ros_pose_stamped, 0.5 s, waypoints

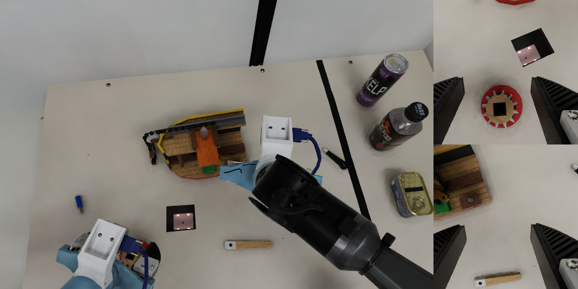R 285 -149 150, 37 -11 -92, -23 -97 2, 70. L 189 120 104, 52 -21 -83, -44 -90 -4, 71. Camera 121 -39 710, 38 -4 -92, -11 -99 0
right_pose: {position: {x: 0.2846, y: -0.1494, z: 0.1497}, orientation: {x: 0.975, y: -0.110, z: 0.192, w: 0.033}}
right_gripper: {position: 0.0700}
left_pose: {position: {x: 0.1894, y: 0.1205, z: 0.1039}, orientation: {x: 0.930, y: -0.223, z: 0.290, w: 0.046}}
left_gripper: {position: 0.0707}

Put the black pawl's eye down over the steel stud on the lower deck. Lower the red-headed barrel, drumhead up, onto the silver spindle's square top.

right_pose: {position: {x: 0.2886, y: -0.2155, z: 0.1373}, orientation: {x: 0.952, y: -0.200, z: 0.222, w: 0.065}}
right_gripper: {position: 0.0761}
left_pose: {position: {x: 0.1766, y: 0.1280, z: 0.0986}, orientation: {x: 0.959, y: -0.199, z: 0.198, w: 0.027}}
left_gripper: {position: 0.0717}
